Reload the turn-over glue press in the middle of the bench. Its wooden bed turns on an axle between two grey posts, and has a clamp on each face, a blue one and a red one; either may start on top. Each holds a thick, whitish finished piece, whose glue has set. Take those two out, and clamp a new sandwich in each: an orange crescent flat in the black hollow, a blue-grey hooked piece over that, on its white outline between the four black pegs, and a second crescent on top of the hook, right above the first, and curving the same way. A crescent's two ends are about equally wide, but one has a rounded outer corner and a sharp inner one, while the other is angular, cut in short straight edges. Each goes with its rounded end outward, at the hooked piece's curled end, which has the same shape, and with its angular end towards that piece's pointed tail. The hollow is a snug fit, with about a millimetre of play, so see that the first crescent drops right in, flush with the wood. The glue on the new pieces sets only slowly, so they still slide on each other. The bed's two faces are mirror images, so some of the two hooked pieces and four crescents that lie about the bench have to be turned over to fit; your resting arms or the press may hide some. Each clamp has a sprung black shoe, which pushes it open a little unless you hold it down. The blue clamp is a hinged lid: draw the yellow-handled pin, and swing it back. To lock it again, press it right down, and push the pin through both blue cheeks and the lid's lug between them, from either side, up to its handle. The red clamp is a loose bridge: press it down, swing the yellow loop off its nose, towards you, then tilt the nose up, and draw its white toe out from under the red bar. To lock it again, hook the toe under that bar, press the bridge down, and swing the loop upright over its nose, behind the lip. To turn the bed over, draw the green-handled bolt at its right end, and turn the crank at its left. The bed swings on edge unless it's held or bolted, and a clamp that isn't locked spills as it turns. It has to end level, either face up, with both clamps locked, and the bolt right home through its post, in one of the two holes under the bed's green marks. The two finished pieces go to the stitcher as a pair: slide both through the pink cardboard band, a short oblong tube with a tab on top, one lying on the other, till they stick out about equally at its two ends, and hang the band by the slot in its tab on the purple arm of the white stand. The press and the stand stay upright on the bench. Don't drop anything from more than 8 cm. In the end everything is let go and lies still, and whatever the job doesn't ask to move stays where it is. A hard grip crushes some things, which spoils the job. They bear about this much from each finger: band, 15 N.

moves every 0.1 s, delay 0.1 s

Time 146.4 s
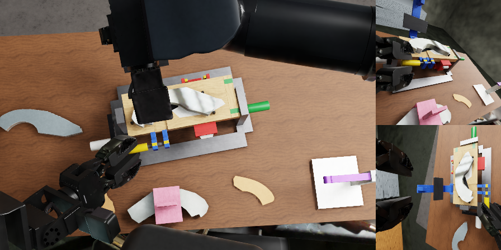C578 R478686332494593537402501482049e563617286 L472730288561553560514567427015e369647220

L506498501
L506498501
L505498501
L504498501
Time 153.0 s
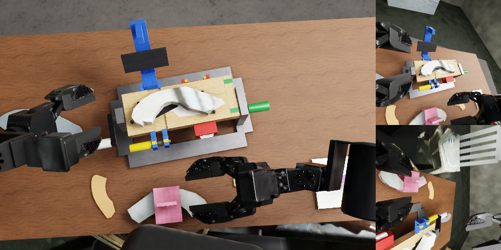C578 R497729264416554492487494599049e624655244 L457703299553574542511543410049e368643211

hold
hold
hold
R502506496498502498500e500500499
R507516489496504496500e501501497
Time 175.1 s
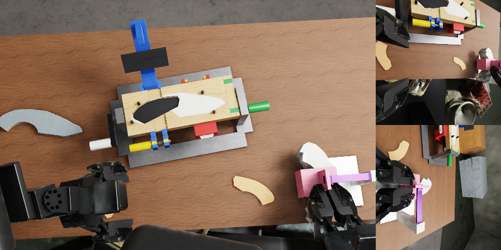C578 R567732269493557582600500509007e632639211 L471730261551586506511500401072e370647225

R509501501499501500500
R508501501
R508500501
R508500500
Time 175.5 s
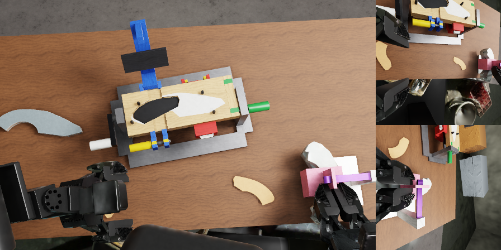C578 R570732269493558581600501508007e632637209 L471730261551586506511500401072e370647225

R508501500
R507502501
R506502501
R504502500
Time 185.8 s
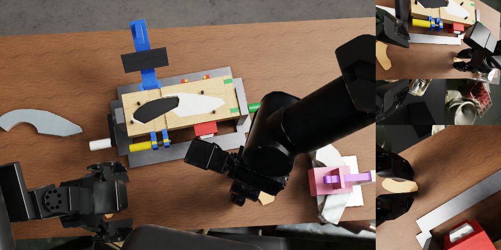C578 R528757272500600500538500593028e568620286 L471730261551586506511500401072e370647225

R499474502
R499467502e516479489
R499460502e519474486
R498456502
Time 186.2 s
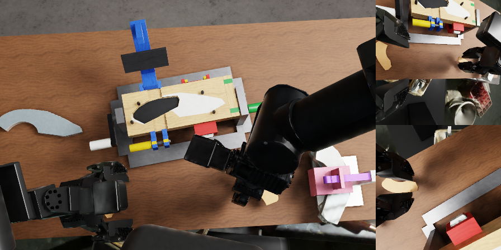C578 R528746271500600499538501592028e572613283 L471730261551586506511500401072e370647225

R498473503501500501504
R499491504
R501499500500500500490
hold
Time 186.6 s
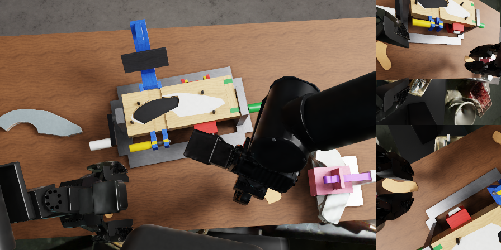C578 R528737272500600500538500592027e575606280 L471730261551586506511500401072e370647225

R500500501500500500504
R494500498499500502500e501502501
R478501491496501508500e507510503
R455500483491502516500e515521505
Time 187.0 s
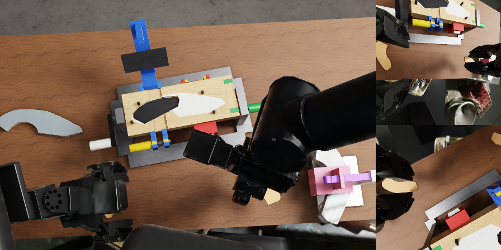C578 R526737271497600498538503592027e576608280 L471730261551586506511500401072e370647225

R435495476486503523500e522533506
R422485477484505530500e527542505
R417472482483506534500e533548500
R421458492483508537500e536552495
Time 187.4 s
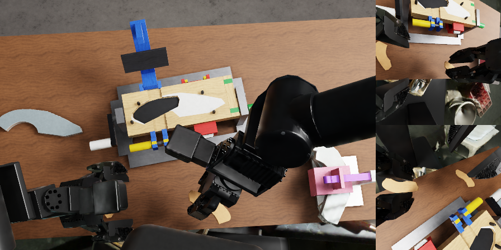C578 R498733261461590479536535587027e586621281 L471730261551586506511500401072e370647225

R431446507484510539500e538554487
R450440524486511538500e539552479
R472440538489513536500e539549472
R495446548493514532500e538542465
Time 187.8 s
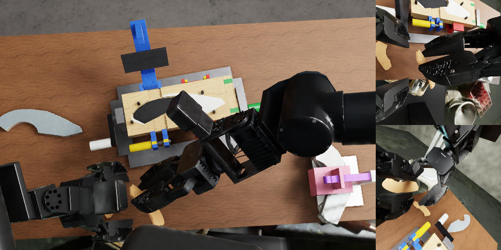C578 R473710266418549471516568571027e601641275 L471730261551586506511500401072e370647225

R516456551496513528500e535534461
R530466549499512524500e531525460
R540478543501511518500e527517461
R543486533503510513500e522510464
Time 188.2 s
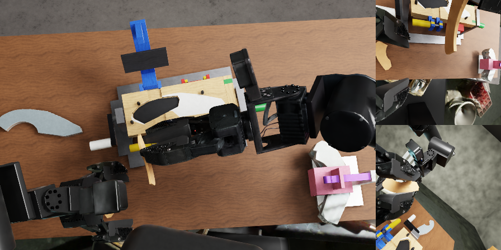C578 R481692285402512485499574567027e615654260 L471730261551586506511500401072e370647225

R540491525504508509500e518504470
R531496515503505506500e512501478
R519499509502503503500e507500488
R508500504e503500495
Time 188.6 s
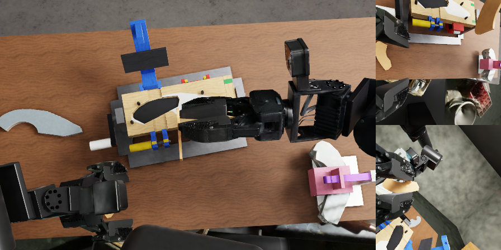C578 R495688293400500494496571571027e622656249 L471730261551586506511500401072e370647225

R502500502
hold
hold
hold
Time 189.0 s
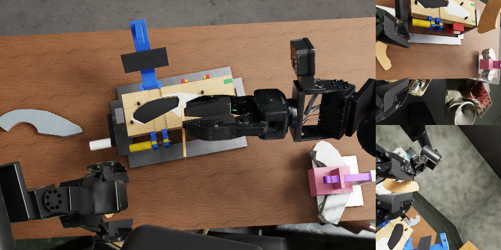C578 R496688294400500495496570571027e622656248 L471730261551586506511500401072e370647225

hold
L503500498498500498500e500501500
L512498492491499493500e501503501
L522494487482496487500e501507503
L532485490477494480500e502511504
L538473500474491474500e503513504
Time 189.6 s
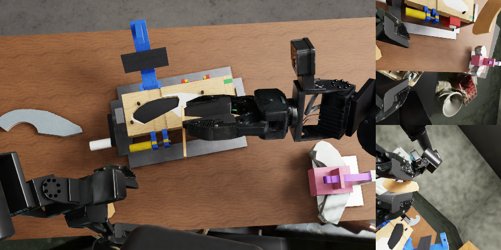C578 R496688294400500495496570571027e622656248 L478727257563577493513480403072e370649226

L537462515474488470500e503516503
L530453533476485468500e504517502
L517451549479483467500e504518500
L503454560484482469500e503517498
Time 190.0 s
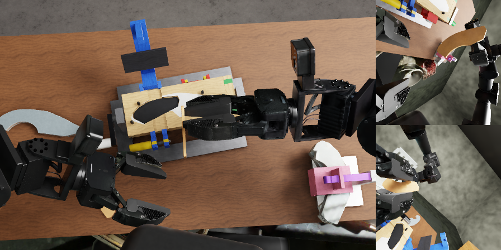C578 R496688294400500495496570571027e622656248 L492709266592536485510442419072e372655227

L491463560489482474500e503515496
L485474550493485480500e502511496
L487487531496490488500e501507497
L494496512498496496500e500503498
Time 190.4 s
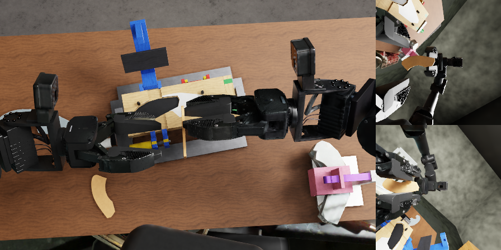C578 R496688294400500495496570571027e622656248 L489694287600502504504428430072e373660226

L499499502
hold
hold
hold
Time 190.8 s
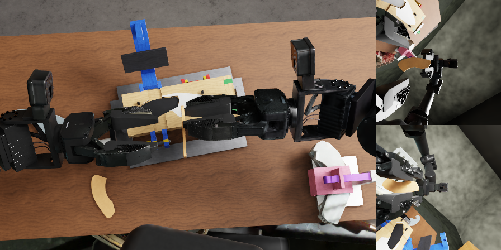C578 R496688294400500495496570571027e622656248 L489694289600500506504428431072e373661226

L503500500500500500483
L506501500500500500483
L508501500500500500486
L508500500500500500482
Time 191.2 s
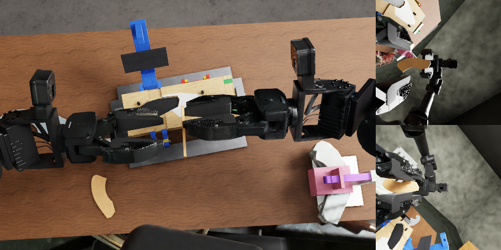C578 R496688294400500495496570571027e622656248 L490694289600500506504428431058e373662226

L507500500500500500487
L506500500500500500491
L505500500
L504500499
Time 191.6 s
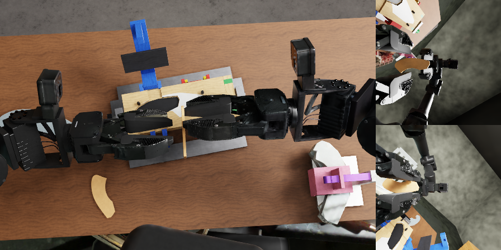C578 R496688294400500495496570571027e622656248 L493694289600500506504428431044e374663227

L504501499
L505501500
L505501500
L505501500
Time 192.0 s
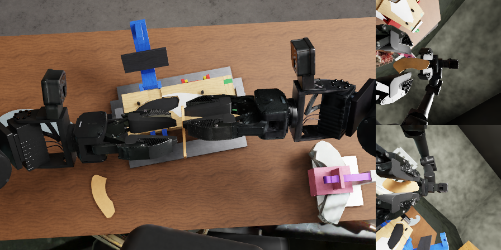C578 R496688294400500495496570571027e622656248 L494694289600500506504427431044e375664228

L504501500
L505500500
L504500500
L504500499
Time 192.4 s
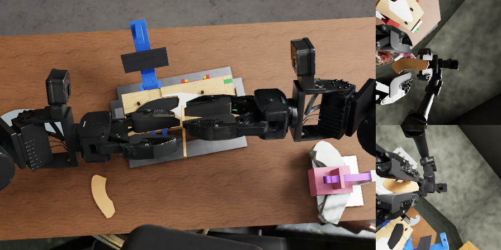C578 R496688294400500495496570571027e622656248 L496694290600500506504427431044e375665229

L504501500
L504501500
L502501500499500500477
L500501500500500500477
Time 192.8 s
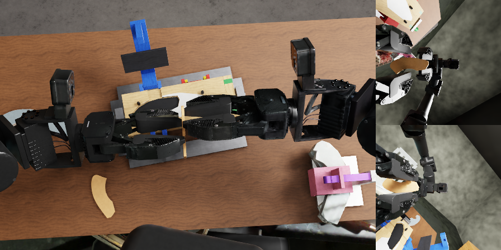C578 R496688294400500495496570571027e622656248 L497694289600500506504427431042e376666230

L500501500500500501483
L500501500500500501492
L500500500500500500493
L500500500500500500493
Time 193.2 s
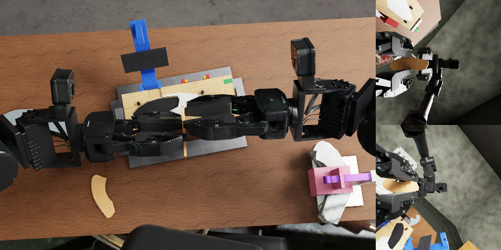C578 R496688294400500495496570571027e622656248 L497694289600500506504427432029e376666230

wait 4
R500499499500500500514
R500499499500500500513
R500500500500500500510
hold
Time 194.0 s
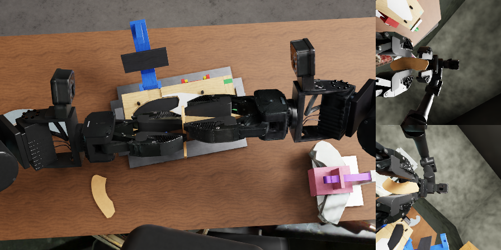C578 R496688293400500495496570571037e622656248 L497694289600500506504427432029e376666230

hold
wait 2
R514494501500500500510
R527489501500500500510
R526489503500500500507
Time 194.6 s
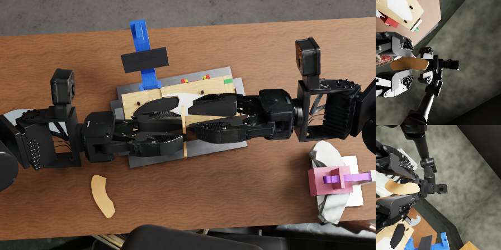C578 R500687294400500495496571571043e624654246 L497694289600500506504427432029e376666230

R523479502
R525468502
R527461503
R527461501
